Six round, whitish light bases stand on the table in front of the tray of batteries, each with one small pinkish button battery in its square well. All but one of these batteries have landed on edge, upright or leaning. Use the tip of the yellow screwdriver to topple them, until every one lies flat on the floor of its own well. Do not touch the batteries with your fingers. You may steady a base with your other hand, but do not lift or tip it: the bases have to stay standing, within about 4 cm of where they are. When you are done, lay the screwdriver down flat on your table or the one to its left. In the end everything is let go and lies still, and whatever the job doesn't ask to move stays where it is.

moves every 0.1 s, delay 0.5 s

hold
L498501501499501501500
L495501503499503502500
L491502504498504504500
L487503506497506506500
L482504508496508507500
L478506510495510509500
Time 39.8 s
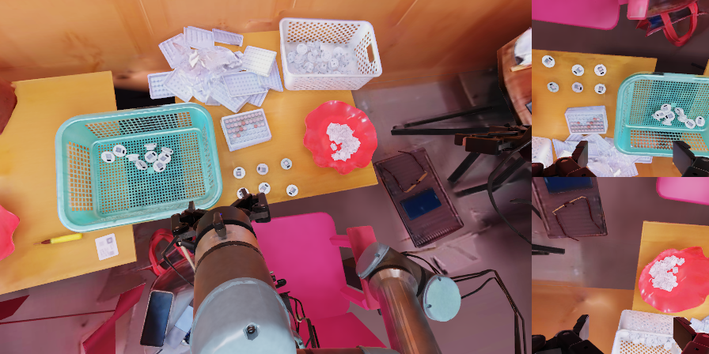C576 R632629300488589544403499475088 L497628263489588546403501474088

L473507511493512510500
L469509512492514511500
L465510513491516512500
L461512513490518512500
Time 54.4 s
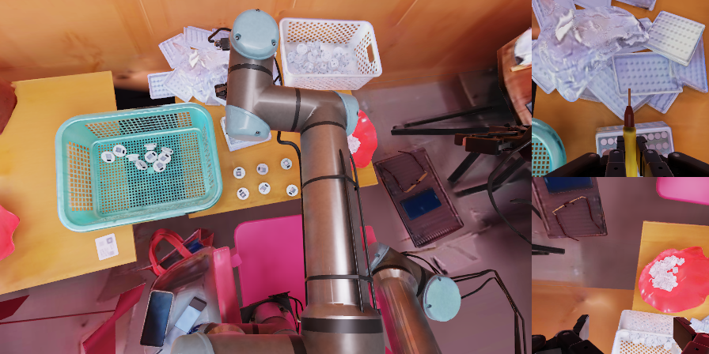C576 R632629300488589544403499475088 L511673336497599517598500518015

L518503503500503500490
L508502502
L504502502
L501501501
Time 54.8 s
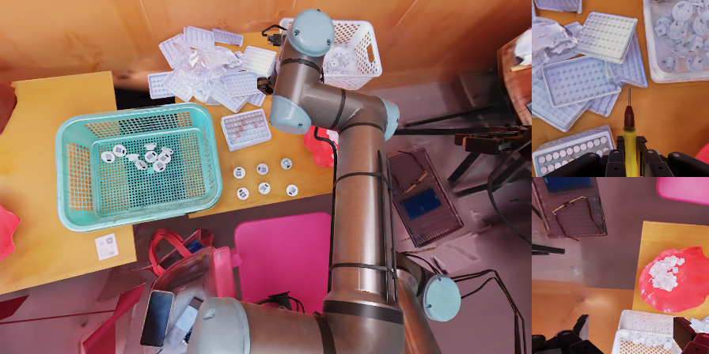C576 R632629300488589544403499475088 L535675341500599517600500501015

L500501501
hold
hold
hold
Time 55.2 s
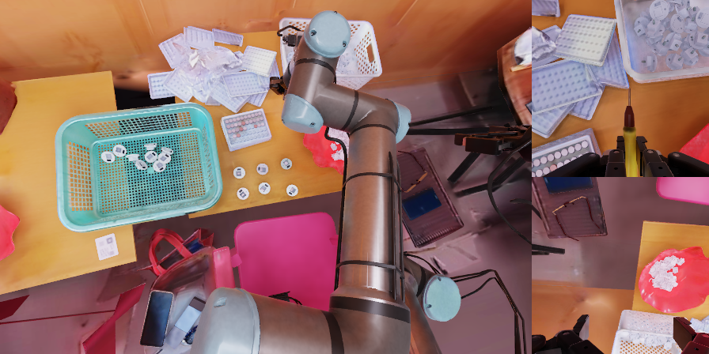C576 R632629300488589544403499475088 L541675342500599517600500497015

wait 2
L499505500
L499510500
L499515500
L500519499
L500521499
L500521499
L500522499
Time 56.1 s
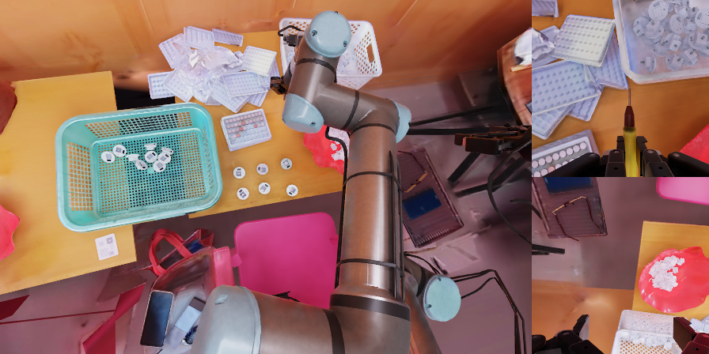C576 R632629300488589544403499475088 L541676342500599517600500497015

L500522499
L500522499
L500522499
L500522499
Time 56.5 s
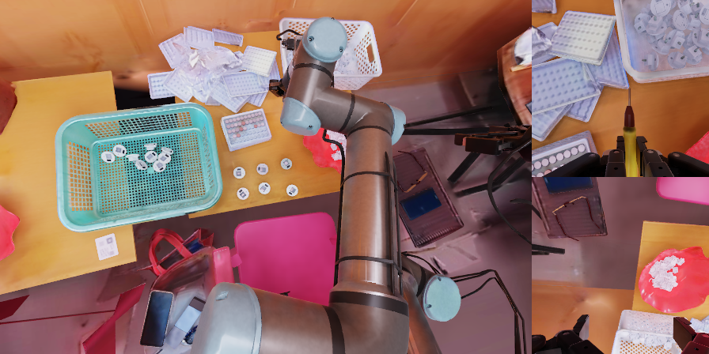C576 R632629300488589544403499475088 L541680342500599517600500497015

L500522499
L500522500
L500522500
L500522500
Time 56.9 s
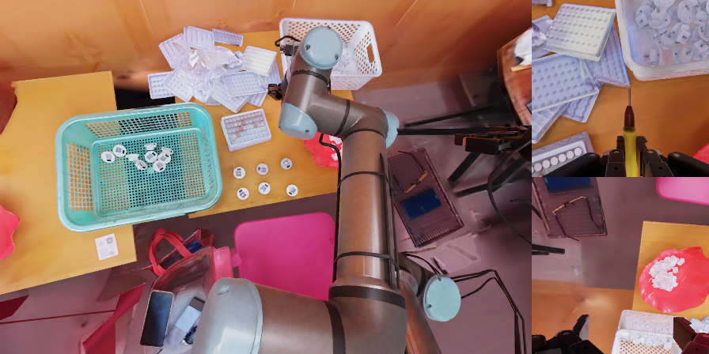C576 R632629300488589544403499475088 L541685342500599517600500497015

L501522499
L501522499
L501522499
L501522499
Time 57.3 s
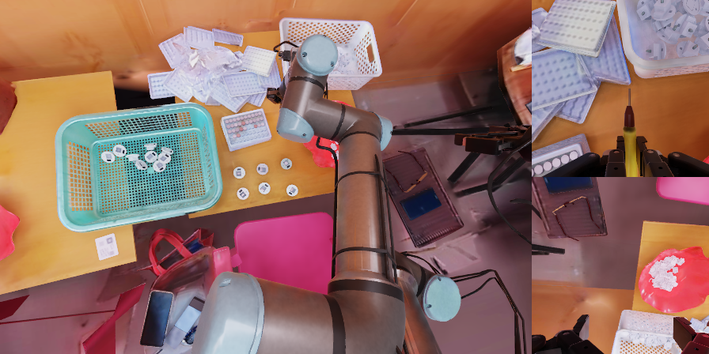C576 R632629300488589544403499475088 L541690342500599517600500497015

L501522499
L500517499
L500516499
L500516499
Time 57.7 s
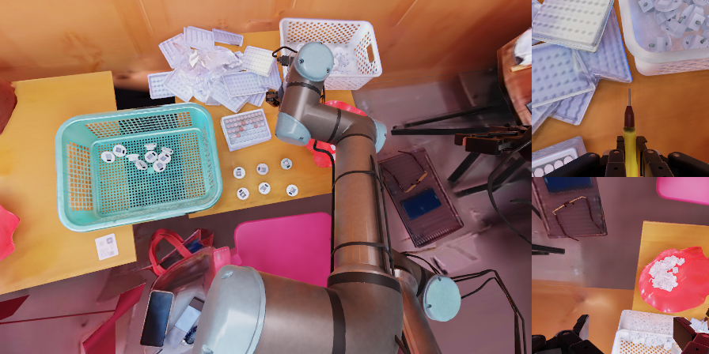C576 R632629300488589544403499475088 L541695342500599517600500497015

L501512499
L501511499
L501510499
L501508499
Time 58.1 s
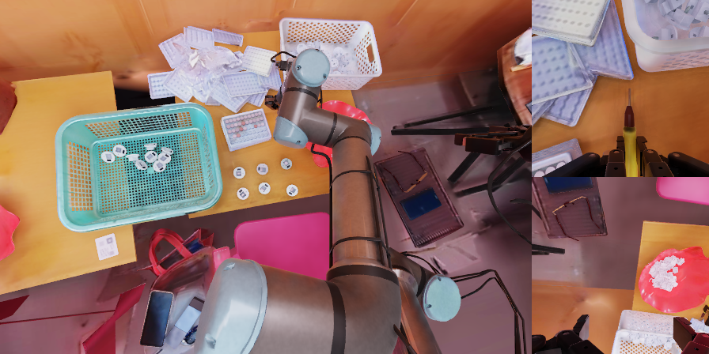C576 R632629300488589544403499475088 L541699342500599517600500497015

L501507499
L501505499500501500514
L501504499500501500511
L501503500500501500511
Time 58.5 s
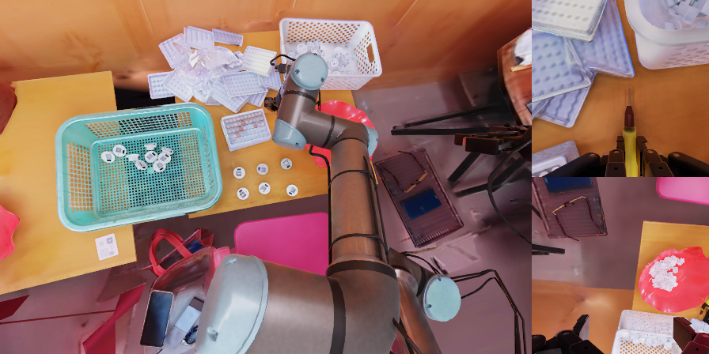C576 R632629300488589544403499475088 L541702342500599517600500497015

L501502500500501500511
hold
hold
hold
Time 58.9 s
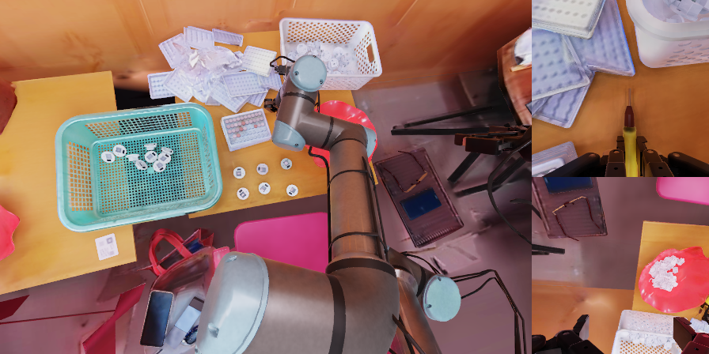C576 R632629300488589544403499475088 L541704342500599517600500497015

hold
hold
hold
hold
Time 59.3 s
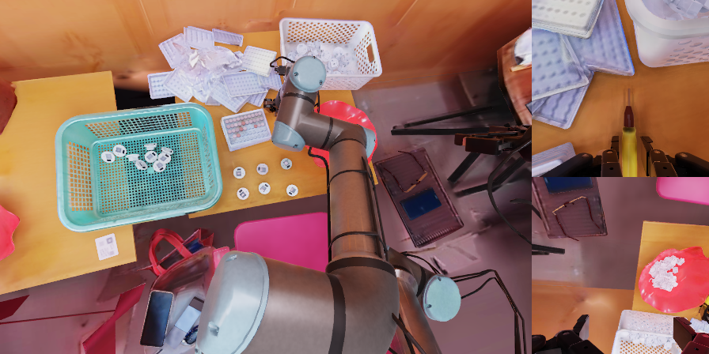C576 R632629300488589544403499475088 L541704342500598517600500496025

hold
L499499497504499500500
L499498495507499499500
L499496493510499499500
L499495493512500499500
L499495495510500500500
L500496495510500500500
L500497495509500500500
L500497495509500500500
L500497495509500500500
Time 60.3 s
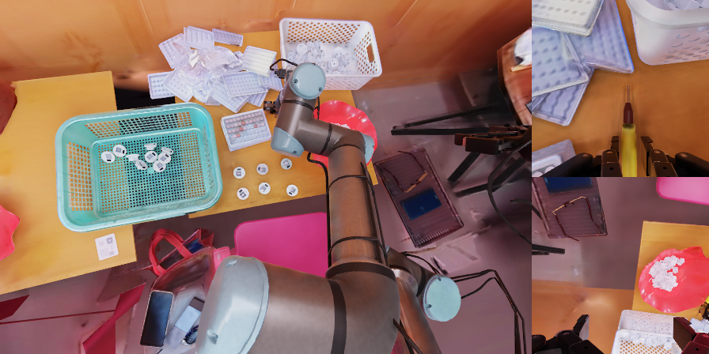C576 R632629300488589544403499475088 L541705341501598522600500497025

L499497495509500500500
L499497495508500499500
L499498496507500499500
L500498496506500499500
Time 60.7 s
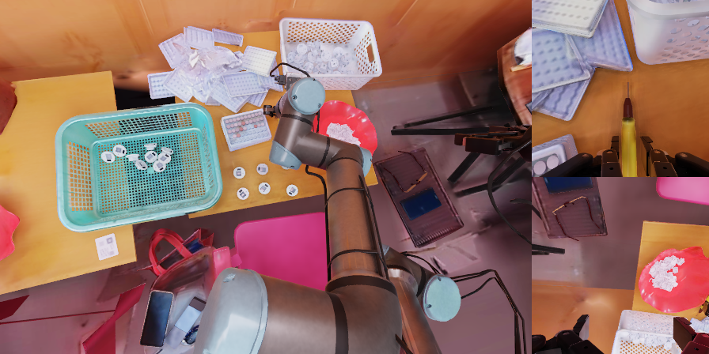C576 R632629300488589544403499475088 L541704340501596530600500496025

L500498496506500500500
L500498497506500500500
L500498497506500500500
L500498497506500500500
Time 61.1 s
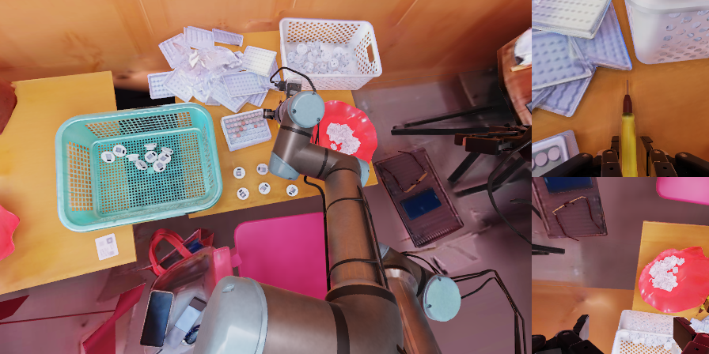C576 R632629300488589544403499475088 L541704339501593536600500496025

L499498497506500500500
L499497496507500500500
L499497496507499500500
L500497496507499499500
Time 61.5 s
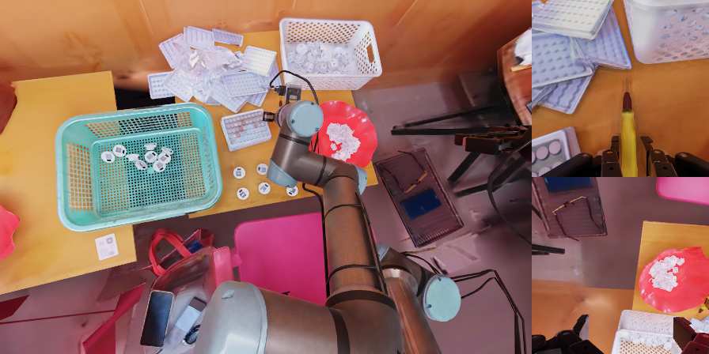C576 R632629300488589544403499475088 L541704338502591541600500496025

L500498497505499499500
L500498498504500499500
hold
hold
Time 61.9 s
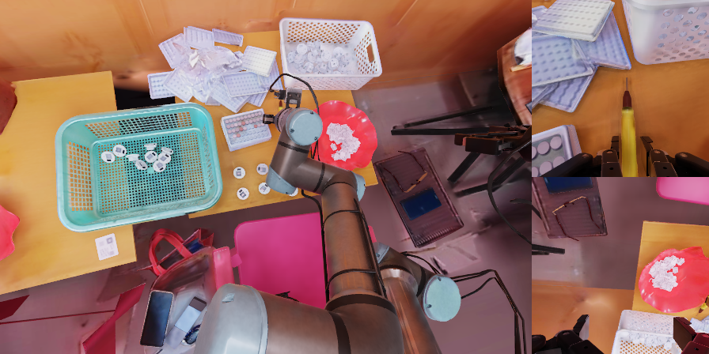C576 R632629300488589544403499475088 L541703337501589545600500496025

hold
hold
hold
hold
